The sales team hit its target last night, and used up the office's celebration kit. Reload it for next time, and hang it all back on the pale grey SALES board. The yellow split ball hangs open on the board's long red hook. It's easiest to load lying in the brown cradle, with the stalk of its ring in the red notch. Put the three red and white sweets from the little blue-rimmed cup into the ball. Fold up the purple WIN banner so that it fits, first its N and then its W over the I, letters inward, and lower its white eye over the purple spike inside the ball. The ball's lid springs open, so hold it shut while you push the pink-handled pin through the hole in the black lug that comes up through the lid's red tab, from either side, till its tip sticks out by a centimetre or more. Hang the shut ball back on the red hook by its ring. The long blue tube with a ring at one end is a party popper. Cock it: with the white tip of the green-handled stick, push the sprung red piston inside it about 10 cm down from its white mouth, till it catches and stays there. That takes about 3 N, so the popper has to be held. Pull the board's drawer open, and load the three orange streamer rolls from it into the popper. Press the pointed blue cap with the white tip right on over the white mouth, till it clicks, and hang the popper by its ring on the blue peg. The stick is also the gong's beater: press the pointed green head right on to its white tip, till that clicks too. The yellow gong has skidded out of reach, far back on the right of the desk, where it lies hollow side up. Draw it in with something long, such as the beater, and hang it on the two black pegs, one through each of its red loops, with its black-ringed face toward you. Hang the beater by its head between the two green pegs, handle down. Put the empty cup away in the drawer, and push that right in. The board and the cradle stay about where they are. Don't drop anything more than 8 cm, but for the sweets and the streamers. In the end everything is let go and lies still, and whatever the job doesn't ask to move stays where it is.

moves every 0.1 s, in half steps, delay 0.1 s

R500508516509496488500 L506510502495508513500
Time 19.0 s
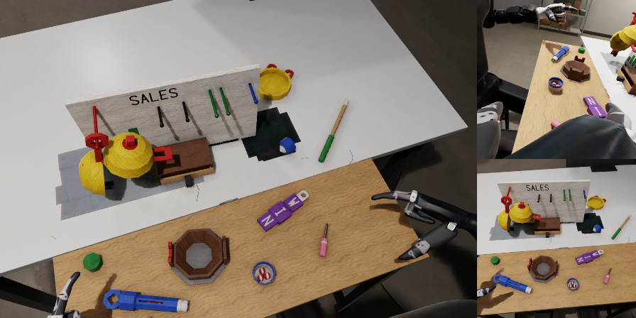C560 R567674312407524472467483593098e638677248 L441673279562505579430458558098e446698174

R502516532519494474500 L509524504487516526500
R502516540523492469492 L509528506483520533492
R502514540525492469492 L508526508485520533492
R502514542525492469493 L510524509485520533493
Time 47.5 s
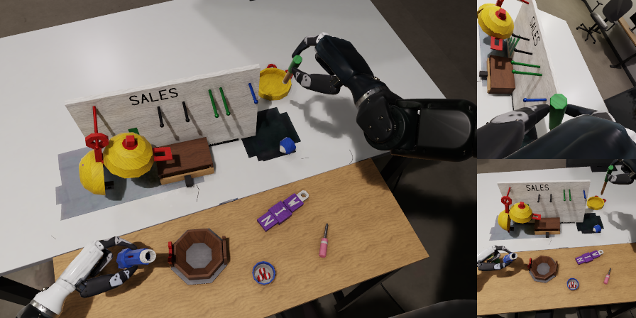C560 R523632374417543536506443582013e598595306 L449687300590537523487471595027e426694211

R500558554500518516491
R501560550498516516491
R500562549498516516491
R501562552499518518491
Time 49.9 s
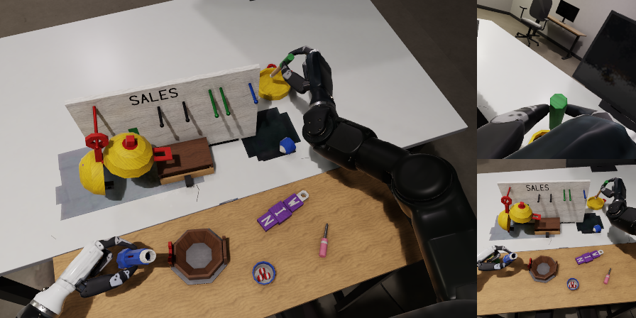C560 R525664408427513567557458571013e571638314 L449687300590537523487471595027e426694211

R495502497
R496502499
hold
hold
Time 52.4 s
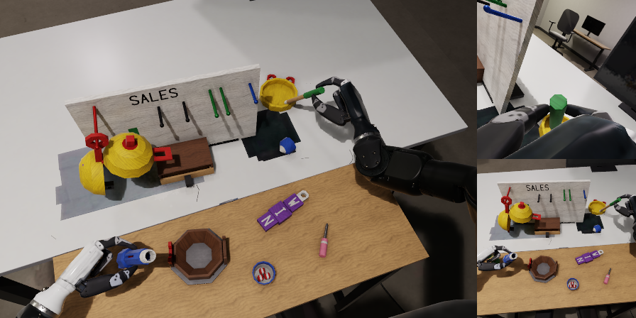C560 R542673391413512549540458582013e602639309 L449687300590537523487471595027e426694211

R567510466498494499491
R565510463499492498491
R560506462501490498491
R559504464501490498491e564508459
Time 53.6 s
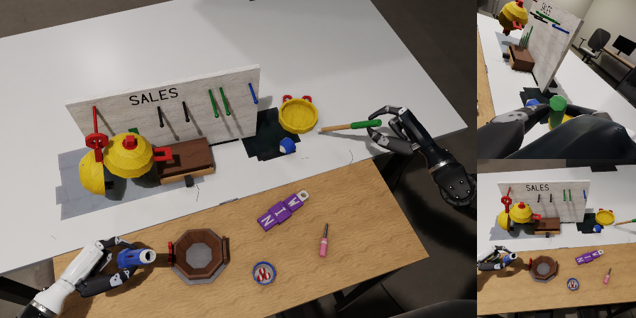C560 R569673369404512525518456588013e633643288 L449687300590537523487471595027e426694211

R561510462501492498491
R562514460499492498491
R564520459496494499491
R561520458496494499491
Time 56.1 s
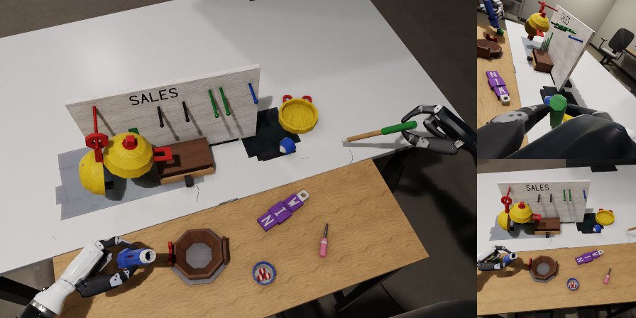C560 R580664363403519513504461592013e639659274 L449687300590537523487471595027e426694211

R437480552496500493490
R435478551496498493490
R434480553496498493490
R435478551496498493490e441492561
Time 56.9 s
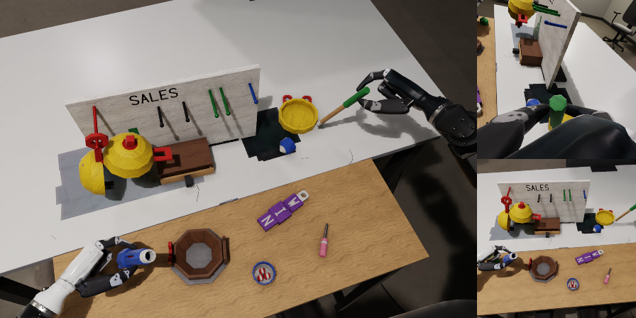C560 R560663383407534511501472596013e621655295 L449687300590537523487471595027e426694211

R462484525499498498490
R466492526497500495490
R465492524
R466488518499498498490
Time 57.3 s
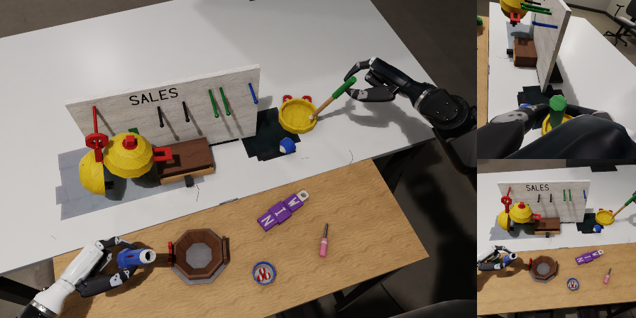C560 R554662388408537510500474597013e614651301 L449687300590537523487471595027e426694211

R473494516e477478519
R478492515499500498490
R482490514
R482490512
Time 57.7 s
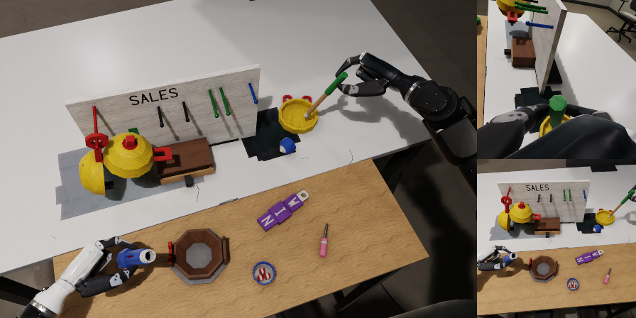C560 R551662391409539509499476597013e609648304 L449687300590537523487471595027e426694211

R480494511499498498490
R481496510
R484492506
R489494501
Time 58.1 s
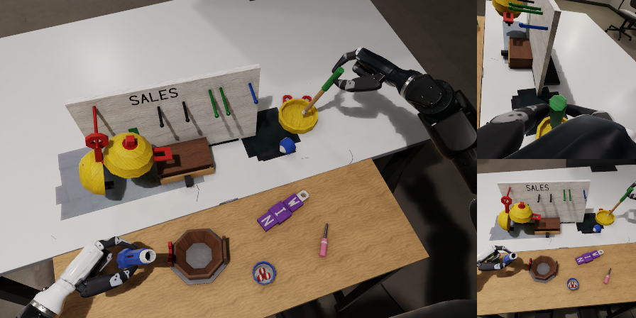C560 R549661393409540509500477597013e607647306 L449687300590537523487471595026e426694211

R494498500
R494500500
R494500500
R494500498
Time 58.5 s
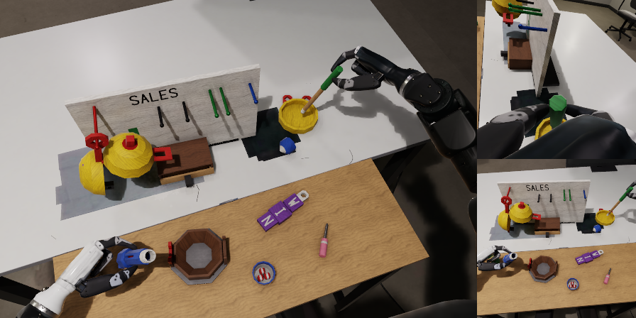C560 R549661393409540509499477597013e606647306 L449687300590537523487471595026e426694211

hold
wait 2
R500512500
R500526500
R500536500
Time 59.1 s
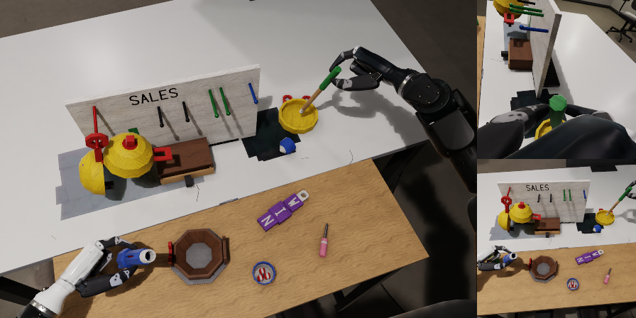C560 R548661393409540508498476597013e606647306 L449687300590537523487471595026e426694211

R502542501
R500540500
R501538498496502499490
R511526490
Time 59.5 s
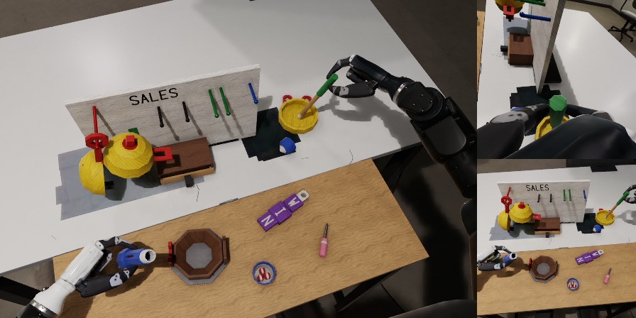C560 R547668393409540508498477597013e605650306 L449687300590537523487471595026e426694211

R521512485498498499490
R529504483
R536502482498498499490
R535504478
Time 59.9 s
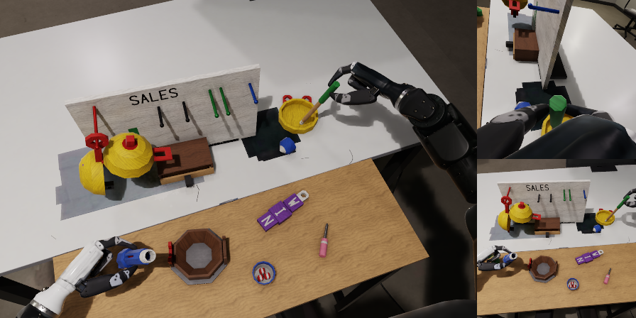C560 R549670390409541506496477597013e608651304 L449687300590537523487471595026e426694211

R537504479498498499490
R541502476498496499490
R544504472
R547504471498498499490
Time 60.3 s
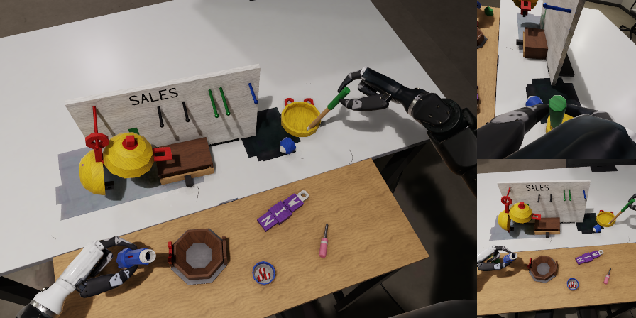C560 R555670385409542503493477597013e614651301 L449687300590537523487471595026e426694211

R547504469498496499490
R549504469499496498490
R547502471499496498490
R547502469496496499490
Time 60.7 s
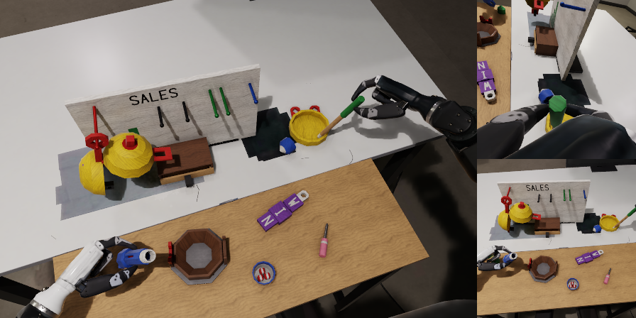C560 R561670380409542499489478597013e621651296 L449687300590537523487471595026e426694211

R547502469
R545502470498498499490
R545504468499496498490
R545502468499496498490
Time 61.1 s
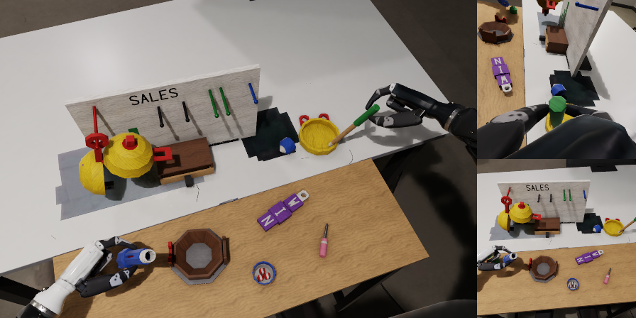C560 R568670374410543496485479597013e627650292 L449687300590537523487471595026e426694211

R545502468498496499490
R545502470496496499490
R545502470496496499490
R524494488
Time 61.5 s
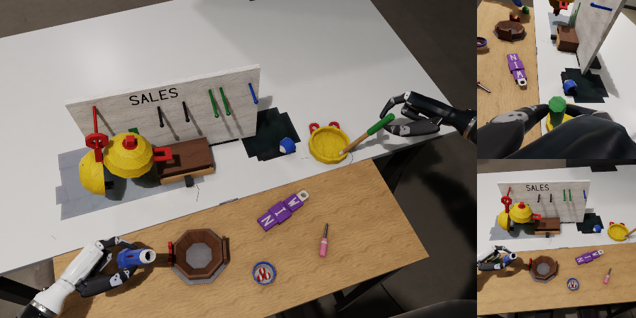C560 R575670368410543491481479596013e632649288 L449687300590537523487471595026e426694211

R504486507
R498466508
R497448503
R502440499
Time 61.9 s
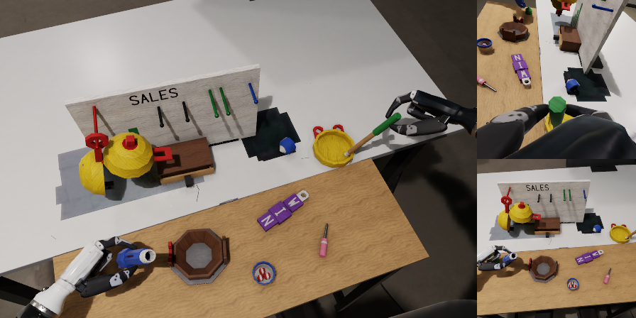C560 R576667367411544490480481596013e634647287 L449687300590537523487471595026e426694211

R507436498
R506454500
R506476502
R504492501
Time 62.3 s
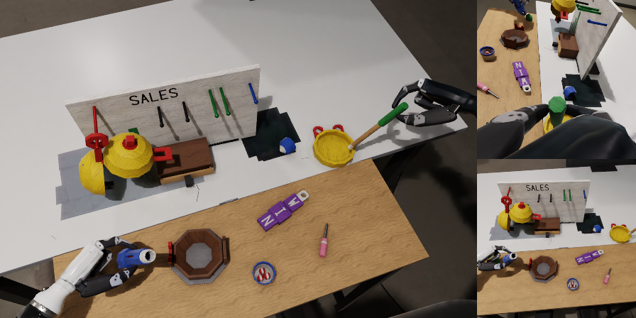C560 R577659367411544491480480596013e635642287 L449687300590537523487471595026e426694211

R502496501
R502496499
R502496499
R504496501
hold
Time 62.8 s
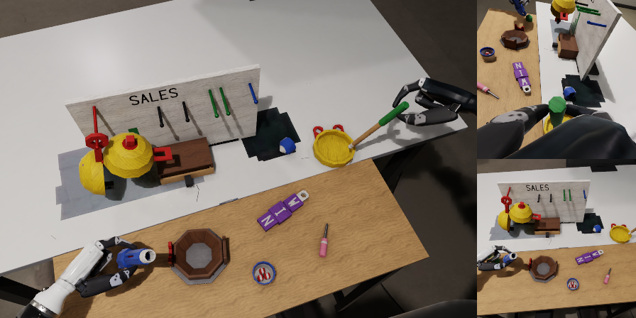C560 R577658367411544491480480596013e635642287 L449687300590537523487471595026e426694211

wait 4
R500510475509496488491
R500518451519490476491
R506528436521488468491
R511534435519488468491
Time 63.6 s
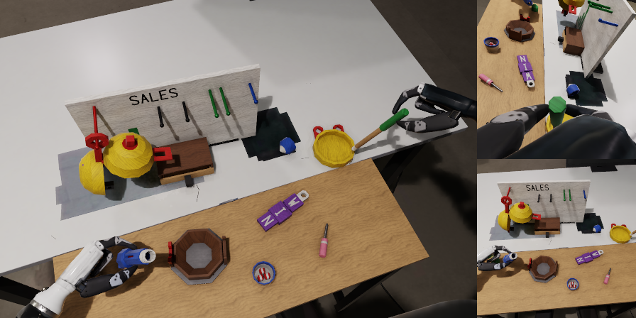C560 R576659361415553491474474593013e639640283 L449687300590537523487471595026e426694211

R510536437519488468491
R508536438521488468491
R505538439518486470491
R505540441518488470491
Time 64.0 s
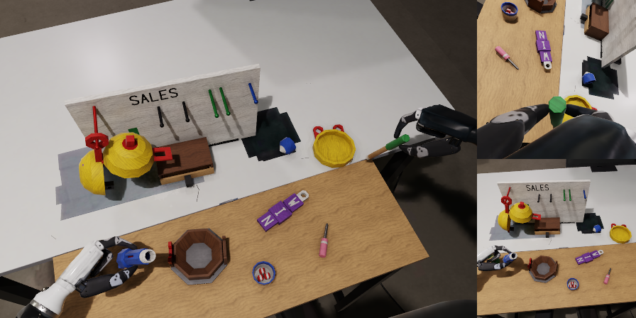C560 R577664350429570494460467585013e645636275 L449687300590537523487471595026e426694211

R504540445518488470491
R501540442518486470491
R500540446518488470491
R499540448518488470491
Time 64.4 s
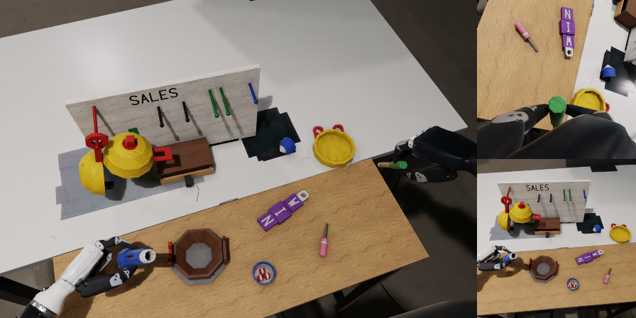C560 R577670340446584501446465576013e649632270 L449687300590537523487471595026e426694211

R497540450518486472491
R494540451518486472491
R494542453518486472491
R492542452518486472491e503530490
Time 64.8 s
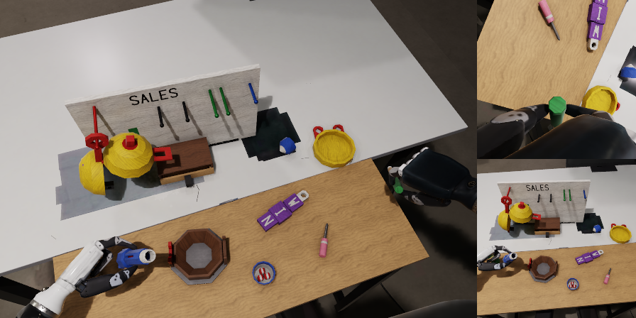C560 R576677332465593511433467566013e650632267 L449687300590537523487471595026e426694211

R489546454518486472491e500544492
R483550452515486475491
R481552454515486475491
R482552456515486475491
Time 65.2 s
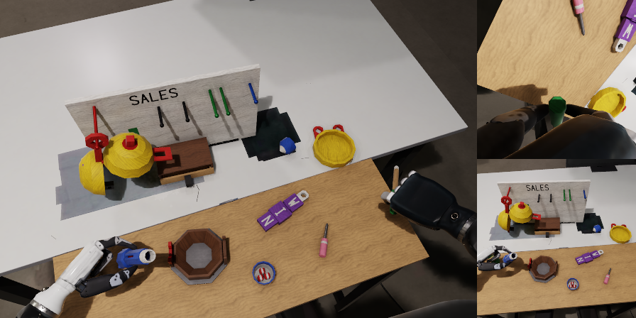C560 R576685325486596524421474555013e650638266 L449687300590537523487471595026e426694211

R480552458515486475491e487580488
R480552460515486475491e482594481
R476558459512486476491
R477560461512486476491
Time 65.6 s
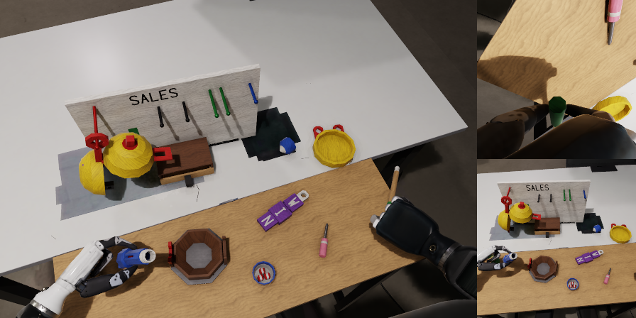C560 R575693320504592538412485545013e647650265 L449687300590537523487471595026e426694211

R476558465515486475491e472588472
R476560467515486475491e468592465
R476564467512488476491
R480560472512490478491
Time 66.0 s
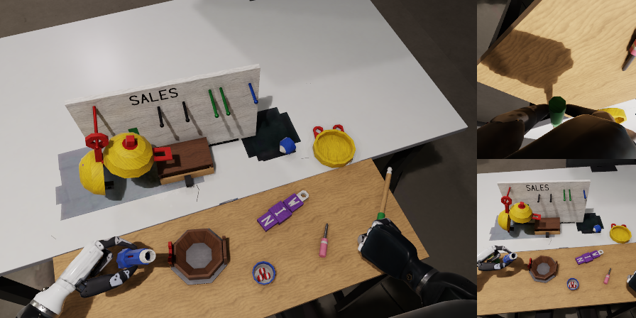C560 R572702316518583552406498535013e643664261 L449687300590537523487471595026e426694211

R483542477505492487491
R488536482500496494491
R494530492
R494532490
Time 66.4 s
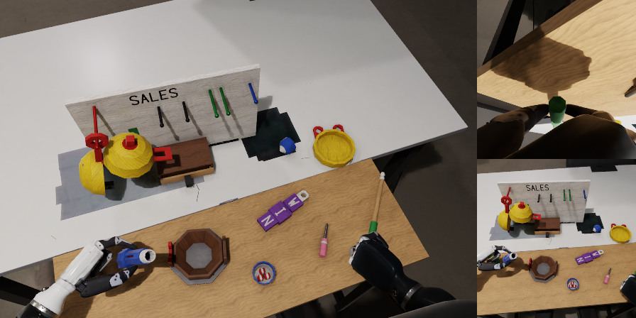C560 R570709313523579557405505532013e639672258 L449687300590537523487471595026e426694211

R494520492
R494516492
R493516496
R495518495
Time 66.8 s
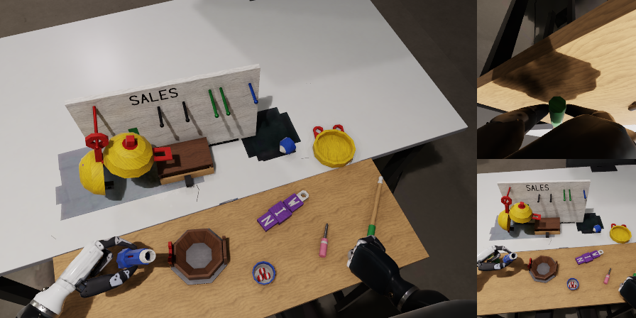C560 R570713313524579557405506532013e638673257 L449687300590537523487471595026e426694211

R495518495
R495518495e494516482
R493514494e494516482
R495510495
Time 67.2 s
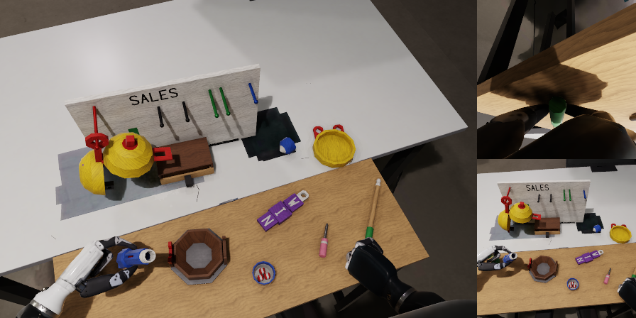C560 R570716313524579557405506532013e638675255 L449687300590537523487471595026e426694211

R496508493
R496506493
R495506495
R497506495
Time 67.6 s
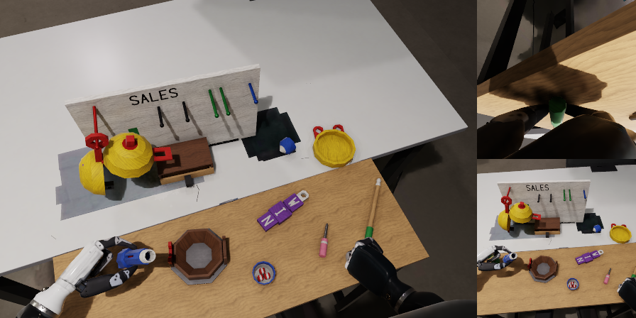C560 R570716313523579557405505532013e638676254 L449687300590537523487471595026e426694211

R497504495
R497504495
R499504498
hold
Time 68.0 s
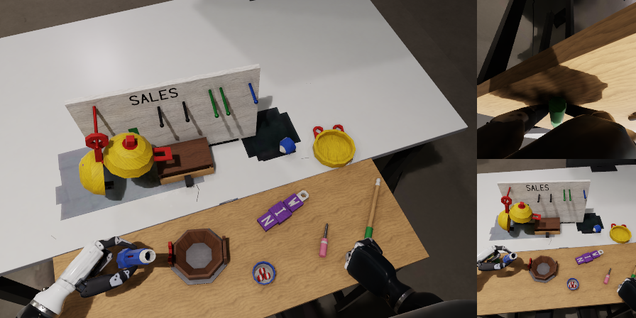C560 R570716313523579557405505532013e637676254 L449687300590537523487471595026e426694211

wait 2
R499498498500498500514
R499496498500498500511
R499496498500498500522
R501498498500500500519
R500498500500500500511
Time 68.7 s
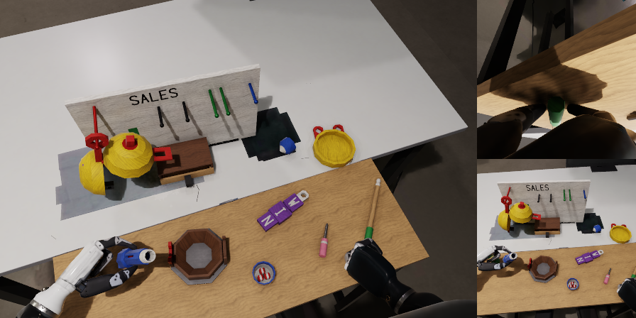C560 R569716312523579557405505531024e638676254 L449687300590537523487471595026e426694211

R500500500500500500505
R500500500500500500505
R500500500500500500505
R499472502
R497444503
R471442517502496501500
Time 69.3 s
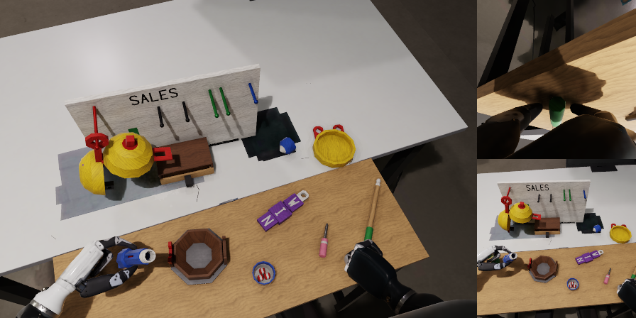C560 R569714311523580555405506531029e637676255 L449687300590537523487471595026e426694211

R447452536504492501500
R453466531505494503500
R446474533507494504500
R440486534503494503500
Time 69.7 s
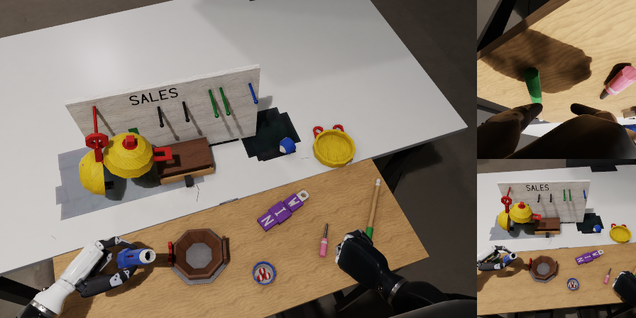C560 R562708314521580556404507526029e633676263 L449687300590537523487471595026e426694211

R429488535501492504500
R426484537501492504505
R424484538503492503505
R426484539503492503500
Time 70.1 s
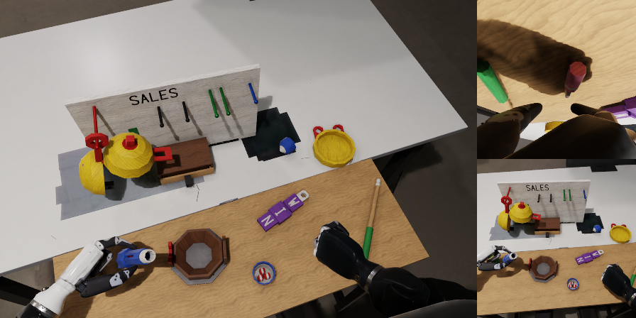C560 R549708319517581556402506521030e624680272 L449687300590537523487471595026e426694211

R425486534501490504500e445494560
R424486536501490504500e445488560
R428482539503492503500
R426480539503492505500
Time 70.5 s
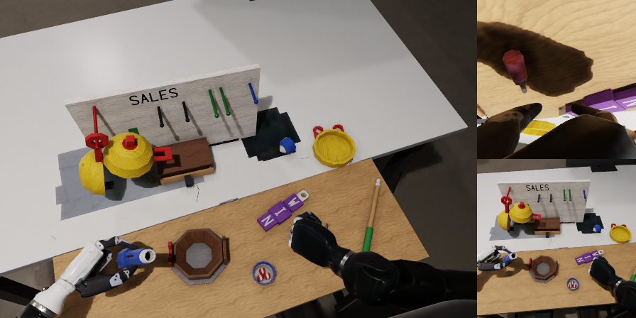C560 R536709324513582555401506515030e613680281 L449687300590537523487471595026e426694211

R423484536503490505500
R425486534503490503500e444480549
R425486532501490502505e443474551
R424480536503492503505
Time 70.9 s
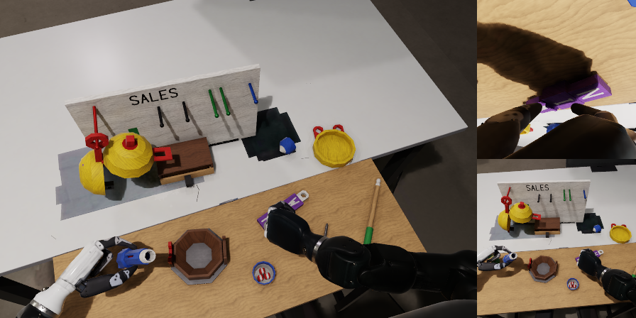C560 R523709330509583555400505508031e602679289 L449687300590537523487471595026e426694211

R426480537503492505500
R424484532501490504500
R425486534499492502500e440468540
R425484532501492504500e442464541
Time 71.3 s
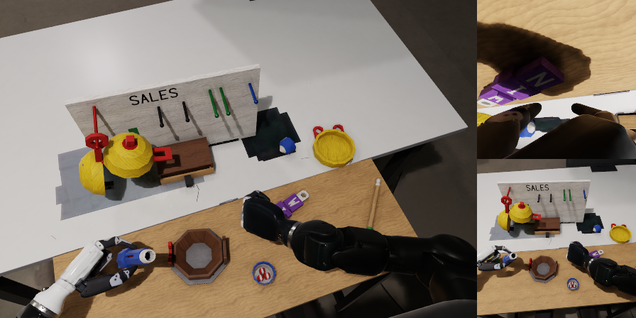C560 R509709335504584554400504502032e592676295 L449687300590537523487471595026e426694211

R426478537503492505500
R426480537503492503500
R427484535501490502500
R424484530501490502505
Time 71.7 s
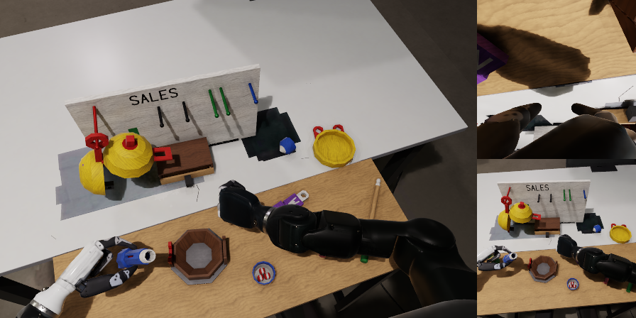C560 R496708341500585553400503495032e580671301 L449687300590537523487471595026e426694211

R425484532501492502505
R424484530501492502500e432456522
R424484530501492502500e428452521
R429478535503492503500
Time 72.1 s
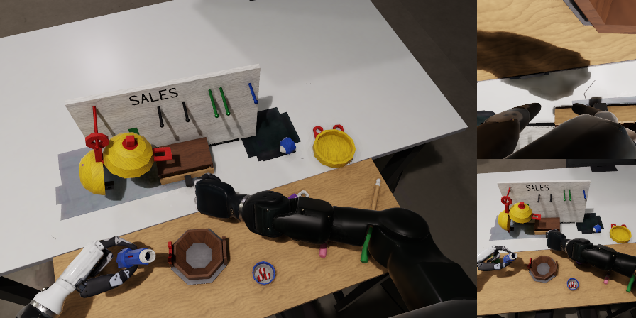C560 R482709346496586551401502489033e568667303 L449687300590537523487471595026e426694211

R434478530503492503500
R451484520501494502500
R465496516
R477508517e467482500
